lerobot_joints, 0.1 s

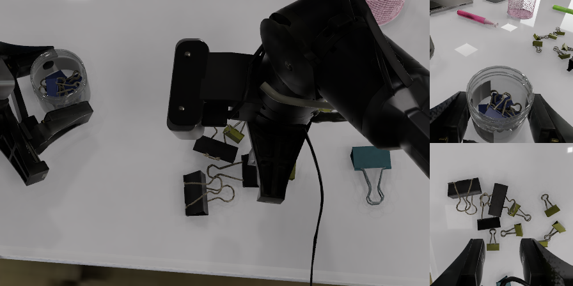R joints 34 106 -78 2 57 -50, 303 -66 74, 5 8 -100, 100 -5 4, 31. L joints -1 121 -40 66 -57 -22, 353 126 28, 50 -76 -41, -83 -56 2, 50. Camera 10 1 853, 34 -3 -94, 5 -100 5
{"right_j1.pos": 34.0, "right_j2.pos": 105.8, "right_j3.pos": -78.4, "right_j4.pos": 2.1, "right_j5.pos": 56.9, "right_j6.pos": -49.7, "right_grip.pos": 35, "left_j1.pos": -1.5, "left_j2.pos": 120.6, "left_j3.pos": -40.1, "left_j4.pos": 66.4, "left_j5.pos": -57.1, "left_j6.pos": -22.3, "left_grip.pos": 55}

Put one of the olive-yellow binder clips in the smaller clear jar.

{"right_j1.pos": 32.4, "right_j2.pos": 106.6, "right_j3.pos": -71.9, "right_j4.pos": -1.0, "right_j5.pos": 55.2, "right_j6.pos": -49.3, "right_grip.pos": 36, "left_j1.pos": -1.5, "left_j2.pos": 120.6, "left_j3.pos": -40.1, "left_j4.pos": 66.4, "left_j5.pos": -57.1, "left_j6.pos": -22.3, "left_grip.pos": 49}
